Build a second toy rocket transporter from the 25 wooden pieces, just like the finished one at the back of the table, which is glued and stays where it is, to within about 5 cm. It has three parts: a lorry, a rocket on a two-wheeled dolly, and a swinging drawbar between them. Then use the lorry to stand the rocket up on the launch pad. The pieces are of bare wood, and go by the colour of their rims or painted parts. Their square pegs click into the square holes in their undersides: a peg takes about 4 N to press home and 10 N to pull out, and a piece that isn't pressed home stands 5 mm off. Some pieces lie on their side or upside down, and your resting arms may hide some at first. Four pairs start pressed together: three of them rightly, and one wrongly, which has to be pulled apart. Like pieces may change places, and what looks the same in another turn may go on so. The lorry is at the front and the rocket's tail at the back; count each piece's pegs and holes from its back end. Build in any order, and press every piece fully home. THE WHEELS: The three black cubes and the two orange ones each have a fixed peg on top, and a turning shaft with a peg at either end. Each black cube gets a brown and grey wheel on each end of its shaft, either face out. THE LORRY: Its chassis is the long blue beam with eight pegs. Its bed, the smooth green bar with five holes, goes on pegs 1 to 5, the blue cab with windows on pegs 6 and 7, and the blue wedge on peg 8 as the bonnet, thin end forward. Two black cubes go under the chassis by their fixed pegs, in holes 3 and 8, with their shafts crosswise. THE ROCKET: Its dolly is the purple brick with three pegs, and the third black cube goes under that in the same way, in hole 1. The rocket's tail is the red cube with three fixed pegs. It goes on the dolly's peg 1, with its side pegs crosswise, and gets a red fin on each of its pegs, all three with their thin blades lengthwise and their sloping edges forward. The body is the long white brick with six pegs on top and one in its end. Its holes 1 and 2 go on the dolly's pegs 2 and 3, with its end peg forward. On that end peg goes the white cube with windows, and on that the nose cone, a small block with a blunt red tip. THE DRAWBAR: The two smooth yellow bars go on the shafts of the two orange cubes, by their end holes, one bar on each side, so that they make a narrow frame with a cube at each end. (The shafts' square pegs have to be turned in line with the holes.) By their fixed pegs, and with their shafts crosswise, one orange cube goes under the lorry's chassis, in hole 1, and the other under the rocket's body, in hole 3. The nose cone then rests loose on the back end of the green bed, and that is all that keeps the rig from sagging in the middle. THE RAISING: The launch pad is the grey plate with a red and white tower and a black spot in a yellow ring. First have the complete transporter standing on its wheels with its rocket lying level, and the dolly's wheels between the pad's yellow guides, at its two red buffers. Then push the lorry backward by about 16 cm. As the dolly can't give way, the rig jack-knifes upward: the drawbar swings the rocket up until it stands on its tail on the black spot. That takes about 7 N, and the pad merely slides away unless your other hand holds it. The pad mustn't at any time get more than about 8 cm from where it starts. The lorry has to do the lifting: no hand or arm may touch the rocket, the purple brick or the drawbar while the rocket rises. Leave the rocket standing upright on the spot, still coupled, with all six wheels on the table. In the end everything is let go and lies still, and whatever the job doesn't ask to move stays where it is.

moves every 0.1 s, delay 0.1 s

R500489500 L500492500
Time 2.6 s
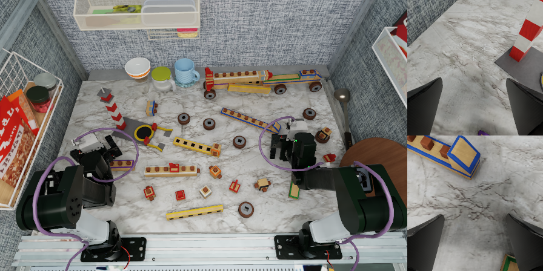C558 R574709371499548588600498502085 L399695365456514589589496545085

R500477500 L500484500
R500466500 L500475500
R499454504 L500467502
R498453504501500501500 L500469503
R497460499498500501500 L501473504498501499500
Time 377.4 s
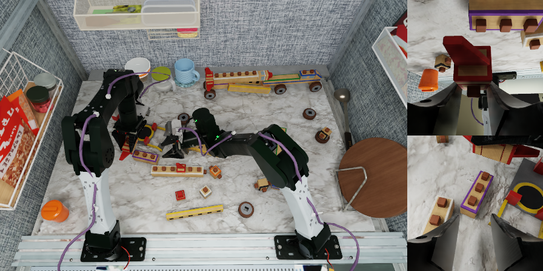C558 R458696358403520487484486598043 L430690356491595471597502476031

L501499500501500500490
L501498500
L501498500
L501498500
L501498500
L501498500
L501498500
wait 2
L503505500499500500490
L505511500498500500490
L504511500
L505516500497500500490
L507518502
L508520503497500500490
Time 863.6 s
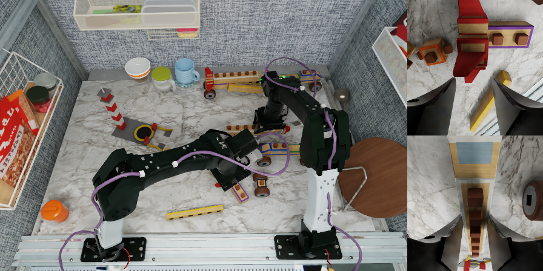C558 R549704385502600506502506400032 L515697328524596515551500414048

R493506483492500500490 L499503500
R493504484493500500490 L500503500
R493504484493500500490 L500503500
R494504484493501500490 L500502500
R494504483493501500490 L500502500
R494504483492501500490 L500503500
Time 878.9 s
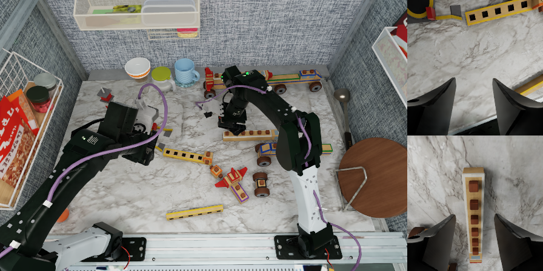C558 R525698382473596500498499600053 L453669341523581554591501459048

R502505501
R502505501
R502504501
R502504501
R502504501
R502504501
R502504501
R502504501
R502504500
R502505499498501499500
R502505498
R502504498
R502504498
R502504498
R502504498
R502504498
R502504498
R502504498
R502504498
R501504499
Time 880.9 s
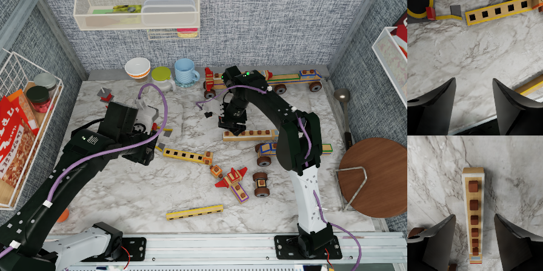C558 R526698382473596500498500600053 L453669341523581554591501459048

R501504499
R501504499
R501504500
R500504500
R500504500
R500504500
R500504500
R500504500
R499514500
R499522500499499499500
R499525500
R497526502
R495523504
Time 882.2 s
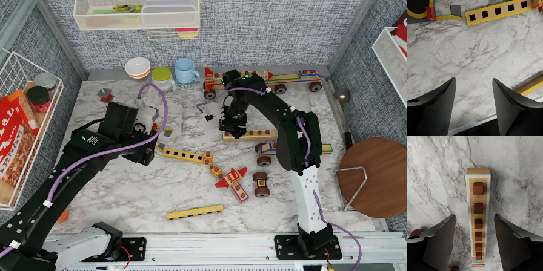C558 R526702380474597497498502600053 L453669341523581554591501459048

R495522505
R495520504
R495516504
R495515504
R495515503
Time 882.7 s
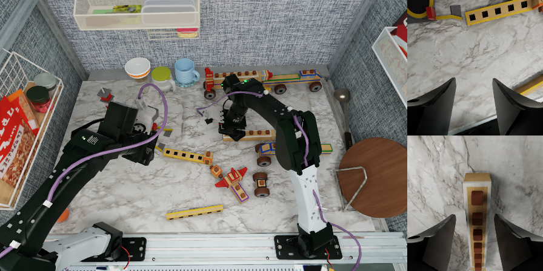C558 R526707381474597498498502600053 L453669341523581554591501459048

R495517502
R495518501
R495515502
R496512502
R496509502
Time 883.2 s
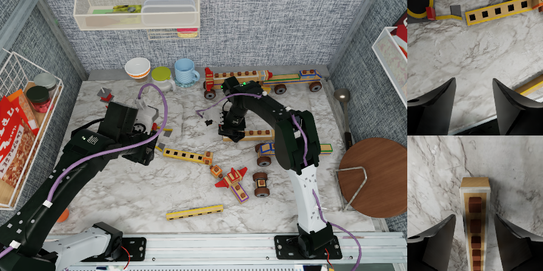C558 R526710381474597498498501600053 L453669341523581554591501459048

R496508501
R496508501
R497508500
R497508500
R497508500
R497507500
R497507501
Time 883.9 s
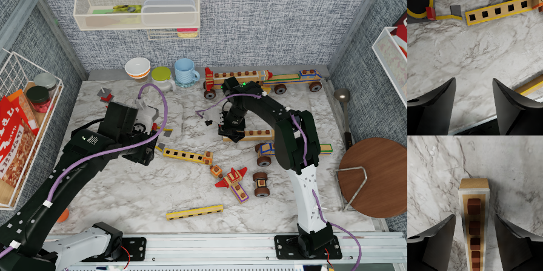C558 R526710382474597498498501600053 L453669341523581554591501459048

R497507501
R497507501
R496507501
R496507501
R497507500
R497506500
R497505500
R497505500
R498504500
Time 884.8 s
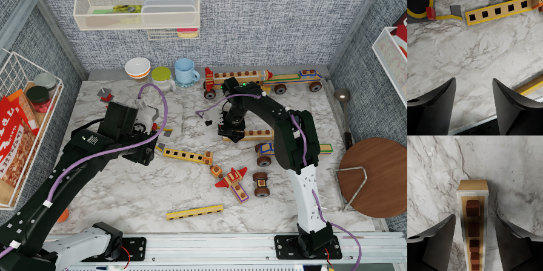C558 R526711382474596499498501600053 L453669341523581554591501459048

R498504500
R497504500
R497505500
R498505500
R497504500
R497504500
R498504500
R497504500
R497504500
R497505500
R497504500
R497504500
R497504500
R498504500
R498504500
R498504500
R497504500
R498504499500499500460
R498504499500499500460
R498503499500499500460
R498503499500499500469
R498503499500499500469
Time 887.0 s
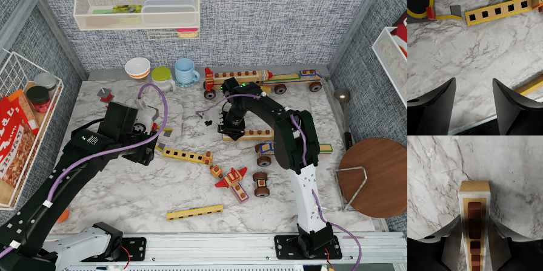C558 R526711382474596498498501600032 L453669341523581554591501459048

R498503499500499500469
R499488499 L511504493502500500500
R499473499 L522509486504501500500
R499471500 L522508487505501500500
R499457500501500500490 L526506487507500499500
R500450499 L526504491510497498500
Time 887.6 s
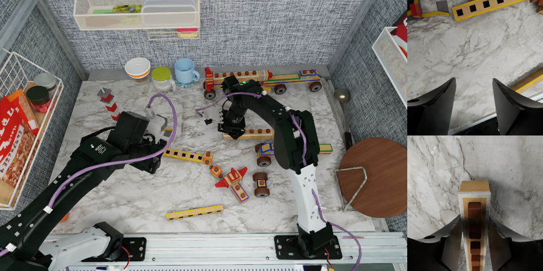C558 R526708382474596498498501600032 L459672336525581553589502455048

R502449496500501499490 L526506491510496498500
R507446491500507497490 L532508486510497496500
R513449483498513494490 L532506488511495494500
R515456481498514493490 L528504492511494494500
R517455479500518492490 L531504491511494493500
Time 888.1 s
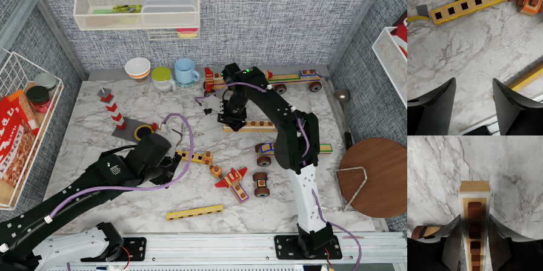C558 R526695382474597499503502600032 L470677329527577558587505452048

R518453479502520492490 L532504491512493491500
R516453481504519493490 L528504493511494492500
R518450479505520493490 L531506490510495491500
R519451476505522492490 L533506491510494490500
R518459477504519492490 L529505493509494490500
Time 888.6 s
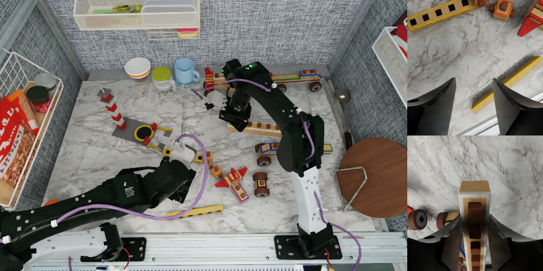C558 R530686376482598503526502597032 L482681322533568565587504452048

R519461474504521491490 L532507489509496489500
R520463472504523491490 L533506490509495487500
R518467475504520492490 L528503493509495488500
R519465472505522493490 L533504489508496487500
R519464469507524492490 L534504489508496485500
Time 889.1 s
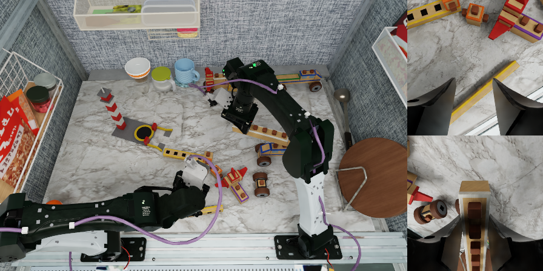C558 R534680369491599505546499589032 L494686315541560569586499450048

R517469474506520493490 L527501493507496487500
R516468472508522494490 L529503490506497487500
R516470470509524494490 L530501490506496485500
R517474463509527493490 L534503487506497484500
R515474461511529494490 L535507483506498484500
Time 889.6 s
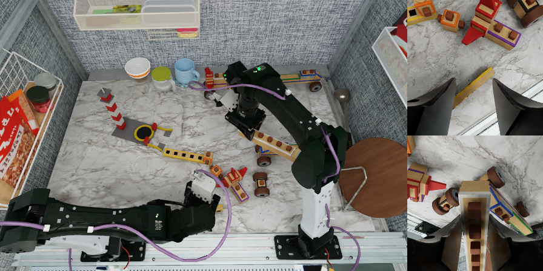C558 R537675359499600508564494577032 L503690310547552571585492449048

R511478458513530496490 L531504487505498484500
R509483457515531498490 L529500490504497483500
R507486470514524499490 L521495495503497486500
R501492473514520502490 L517494496503497488500
R496499476513517504490 L514495496502497490500
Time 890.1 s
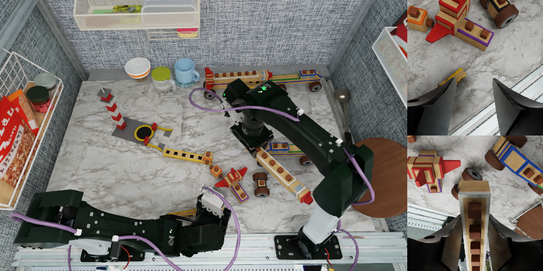C558 R539672342507599514582486555032 L513694304555543571583483446048

R494506469513516506490 L513498495502497491500
R489510468511511508490 L510502495502498493500
R486512472511507511490 L509503496502498493500
R485513480510505511490 L506503497502498494500
R482517482507502512490 L505506498502498495500
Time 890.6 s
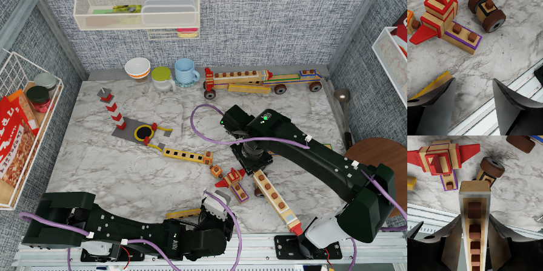C558 R536680328503598520588488546032 L518695302558539572581478446048

R480518483505499512490 L503508499501497496500
R483512489505499511490 L502507500501497497500
R484509491504498510490 L501504500501497497500
R485506494504498510490 L500500500502498497500
R487506494504498509490 L499498500502498498500
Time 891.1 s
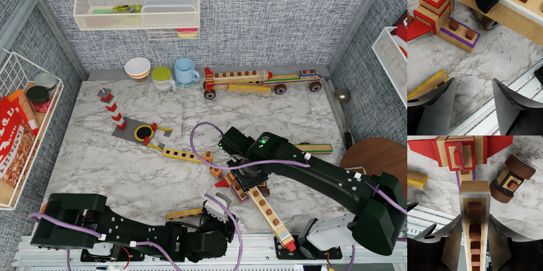C558 R532689320495598520588495548032 L519697302559537572581476446048

R490507495504498508490 L499499500502498499500
R492505499504499507490
R494504502504500506490
R494500504504500505490
R495499505504500505490
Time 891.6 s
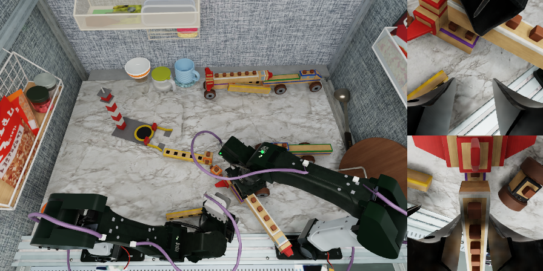C558 R531695317490598519586499550032 L519697302559537572581475446048

R496499506504500504490
R498501506504500504490
R500501507504501503490
R500499507504501503490
R499496507504500503490
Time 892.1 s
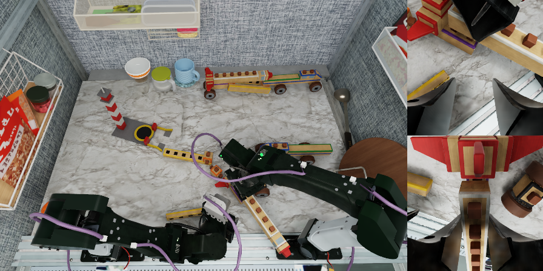C558 R530698317489597519586500551032 L519697302558535573581476447048

R499494507504500503490
R499493507504500502490
R500493506504500502490
R500493506504500502490
R500493506504500502490
R501493506504500502490
R501493506504500501490
R501493506504500501490
R501493506504501501490
R501493505503501502490
R500493505503500502490
R500493505503500502490
R501493506504501501490
R501493506504501501490
R501493506504501501490
R500493505503500502490
R500493505503500502490
R500493505503500502490
R500493505503500502490
R500493505503500502490
R500494505503500502490
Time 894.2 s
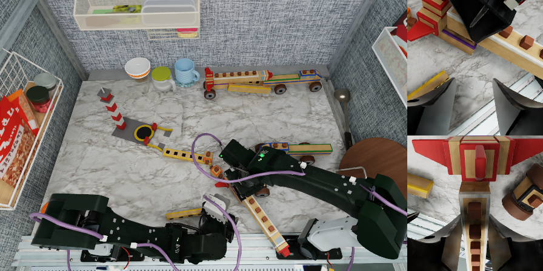C558 R530698317487597520586501551032 L519697302558535574582476447048

R500495504
R500498503
R500499502
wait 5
R499499502
hold
hold
R499502503
R498504505502501500490
R498505506
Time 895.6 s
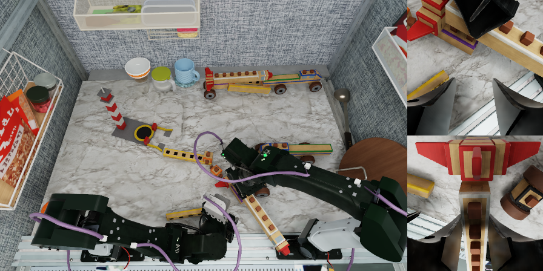C558 R530697318485596522586502551032 L519697302558535573581476447048

R499508506
R500510504
R502512502
R502513501
R502511501
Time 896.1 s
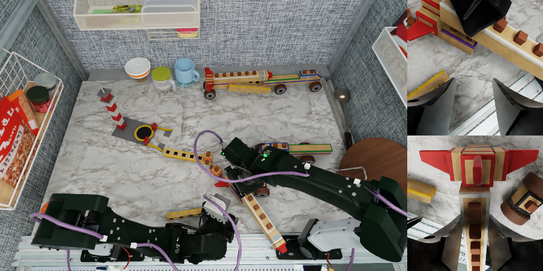C558 R529697320483596524586502551032 L519697302558535573581476447048

R502510501
R502509501
R502508501
R502508501
R502508501
R502508500
R502508501
R502507500
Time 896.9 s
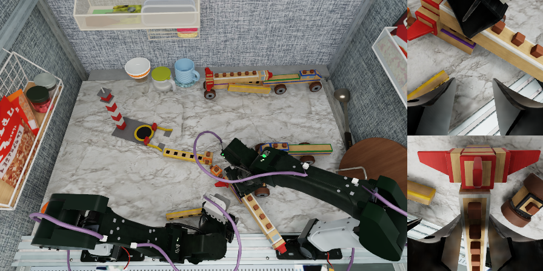C558 R528698320484596524586502551032 L519697302558535573581476447048

R503506500
R503505500
R503505500
R502505500
R502505500
R502505500
R502505500
R502505500
R502504499
R502503499
R502501499
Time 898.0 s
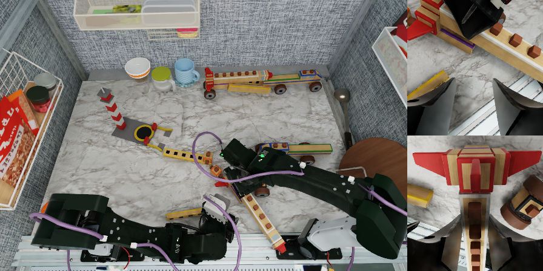C558 R529700320485596524586501550032 L519697302558535573581476447048

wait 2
R502505498498500498490
R503510497497500497490
R503511497496500496490
R503510497497500496490
R504509495496500497490
R506509493496500497490
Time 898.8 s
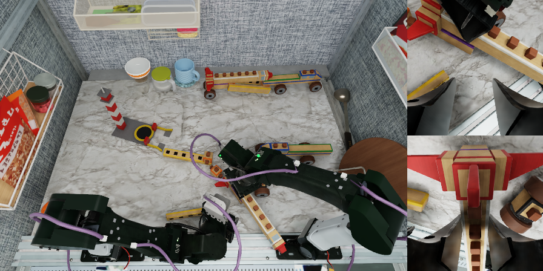C558 R529702320488597522586500550032 L519697302558535573581476447048

R508512491495500496490
R510515489495500495490
R512518488494500494490
R514520486493500493490
R516522484492500492490
R517522482491500492490
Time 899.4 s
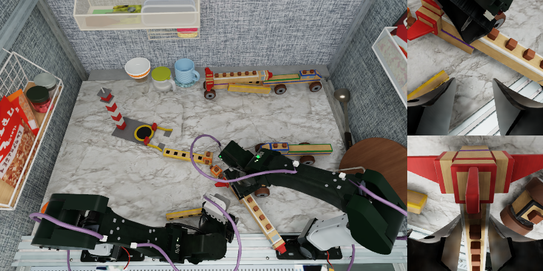C558 R529704320488597522586499550032 L519697302558535573581476447048

R519525481490500491490
R521528479489500490490
R521528479490500490490
R521527479490500490490
R521526479490500490490
R520526479490500490490
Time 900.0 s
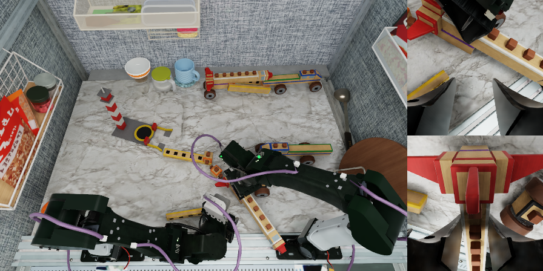C558 R530704320487597522586500550032 L519697302558535573581476447048

R516520483492500492490
R512514487494500494490
R508509491496500496490
R504505495498500498490
R500500499500500500490
R496494503502500502490
R496494502
R496495502
R496495502
R496495502
R496495502
R496495502
R496495502
R497495503
R497495503
R497495503
R497495503
R497495503
R497495503
R491483499500497504490
R486470496500493506490
R481457494500489509490
R477449490499485511490
R477449485497483511490
R485466484496486507490
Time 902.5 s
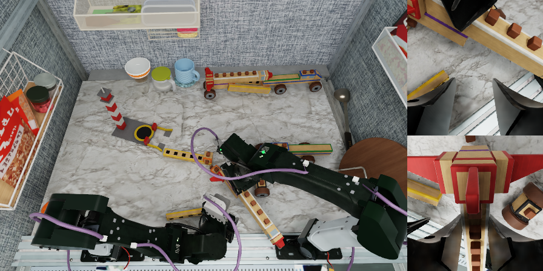C558 R524693322478594525583505556032 L519697302558535573581476447048

R486467485496485507490
R487465486497483507490
R485460488497482509490
R481453493500479512490
R483452494501477512490
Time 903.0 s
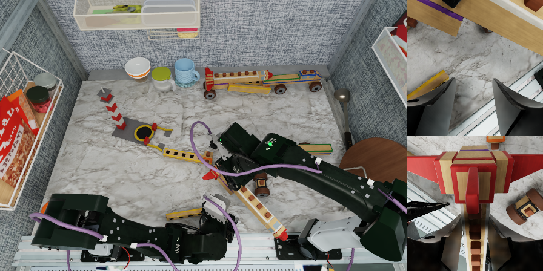C558 R519680321467592521572511568032 L519697302558535573581476447048

R488462494501480509490
R491461499503479510490 L508496500498497499500
R494462503504477510490 L516492500496494499500
R499461508507474510490 L523487500495491498500
R502460512510472510490 L522488502495488498500
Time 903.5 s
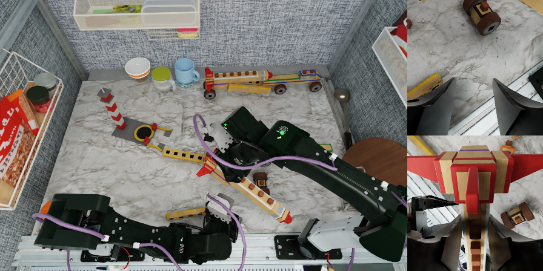C558 R516666323453587517554512583032 L523695302558536573582473449048

R512467511511470506490 L515492503496487499500
R521472510512470503490 L510495505497487500500
R531483504510472499490 L505497506498488501500
R537492498508474496490 L502496506499489501500
R538497493506477494490 L501496506499490501500
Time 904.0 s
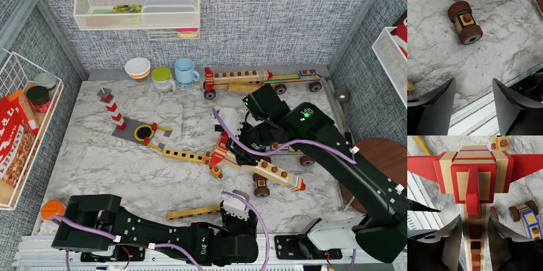C558 R524657331448584517531500595032 L533690301551539577585467460048

R538505489503480493490 L499497506500491501500
R536513487501482492490 L499498506501492501500
R537522487498485491490 L499498506501492501500
R527521486496488493490 L498498505502493501500
R526525489495490492490 L498498505502494500500
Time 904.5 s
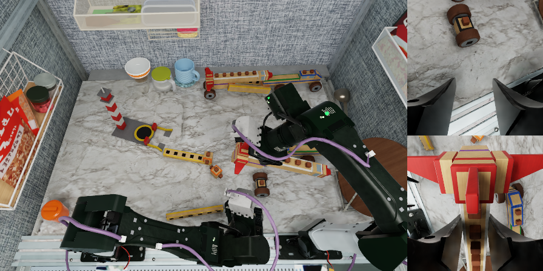C558 R540660331456589514515492599032 L536688301546541579588465466048

R526527490495491492490 L498497505502494500500
R531534491495492490490 L499497505502493500500
R526527491495493492490 L500497505502494500500
R524527492495493492490 L498503505502495500500
R521525494495493493490 L495509505503495501500
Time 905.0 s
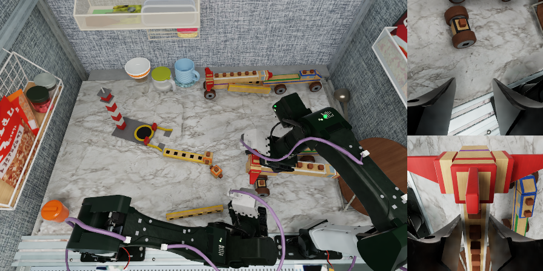C558 R550670329466594508507494600032 L538687301544541580588464470048

R522529494494494492490 L495511506503496501500
R515521495496496495490 L495509506503496501500
R511519497497496497490 L495505505503496500500
R508518498497497498490 L495501505503496499500
R509519497496497498490 L495501505503497500500
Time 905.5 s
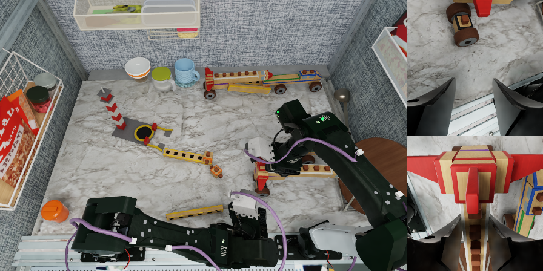C558 R557678329473596504503497600032 L538690301543542580589465471048

R508517496496498498490 L495501505503497500500
R505513496496498499490 L495501505503497500500
R503512496496498500490 L495501505503497500500
R502513495496499501490 L495501505503497500500
R503515495496499501490 L495501505503497500500
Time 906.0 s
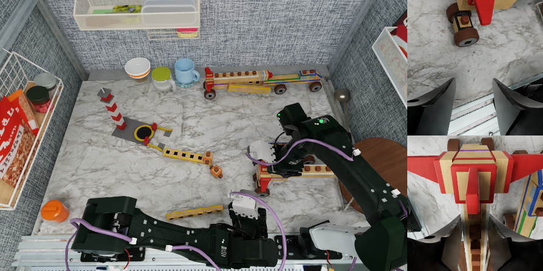C558 R559682330476597504501496600032 L538690301542541581589465471048

R503515494495499501490 L495502505502497500500
R502514495496499501490 L496502504
R500510495496499501490 L497503502
R499509494496499501490 L497503502
R499506494496499501490 L497504501
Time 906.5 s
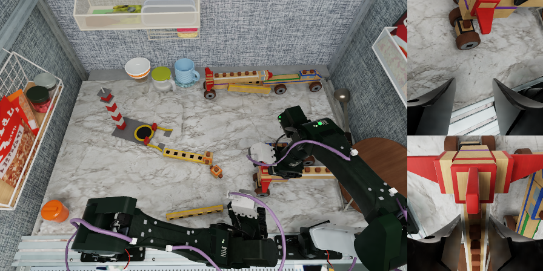C558 R560685330476597504501496600032 L537689302541539582589464472048

R499506493496499501490 L497503501
R500506492495499501490 L497503501
R500506492495499501490 L497504501
R500506492495499501490 L497504501
R500506492495499501490 L497504501
R500506492495500501490 L497504501
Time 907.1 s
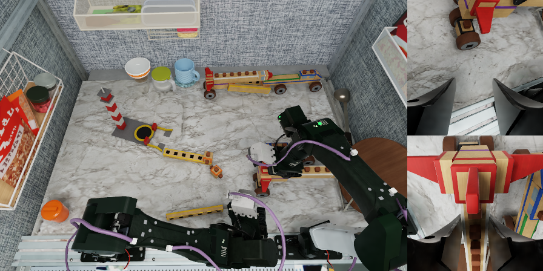C558 R560685330476597504501496600032 L537689302541539582589464473048

R500506492495500501490 L497504501
R500506492495500501490 L497504501
R500506492495500501490 L497503501
R500506491495500501490 L498503501
R499505492495499501490 L499502501
R498503493496499501490 L499501501
R498502494496499501490
R498502494496499501490
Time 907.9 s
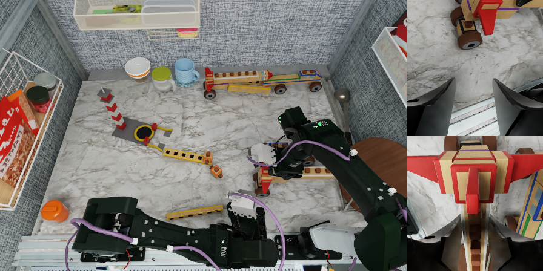C558 R561686330476597503501497600032 L537690302540540582590465473048

R498502494496499501490
R498502494496499501490
R498502494496499501490
R498502494497500501490
R498501495
R498500496
R498500497
R498500497
R498500497
R499500497
R499500497
R499500497
R499500497
R499500498
R499500498
R499500498
R499500498
R500503498
R502506498500500501490
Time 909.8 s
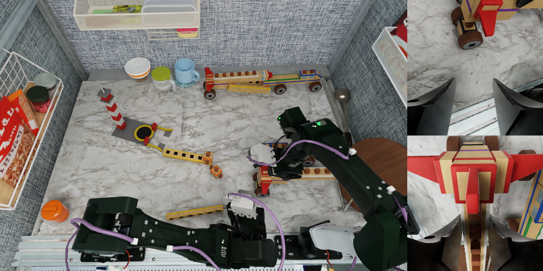C558 R560686329475597502500499600032 L536690302540540582590465473048

R502505498
R502505500
R501503503503500501490
R501504503503500501490
R500505504503500501490
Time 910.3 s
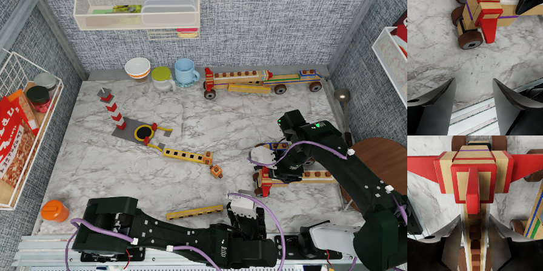C558 R561689327476597498501502600032 L536690302540540582590465473048

R500501505504500502490
R499499506504499502490
R499498506504499502490
R499498505504499501490
R499498505504500501490
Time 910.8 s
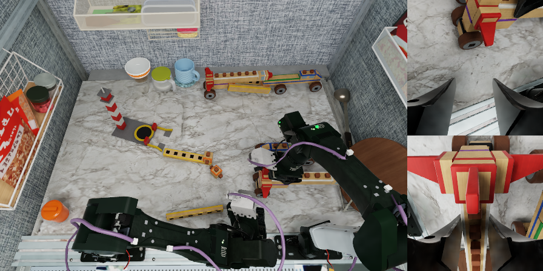C558 R561690327475597498501502600032 L536690302540540582590465473048

R499498505504500501490
R500498505504500501490
R500498504503500501490
R500498504503500501490
R500498504503500501490
R500498504503500501490
R500498504503500501490
R499498504503500501490
R499498503503500501490
R499499502
hold
